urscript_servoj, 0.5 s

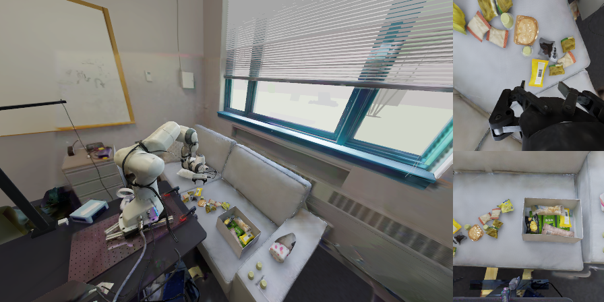R joints 27 67 1 -101 2 167 -27, 488 274 127, -5 3 -100, -78 63 6, 82. Camera -73 -677 1075, 62 64 -45, 74 -67 6
servoj([0.4671, 1.1650, 0.0241, -1.7683, 0.0371, 2.9184, -0.4660])
rq_move(0)

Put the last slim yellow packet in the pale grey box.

servoj([0.5304, 1.3910, 0.0004, -1.5200, 0.0388, 2.9172, -0.4155])
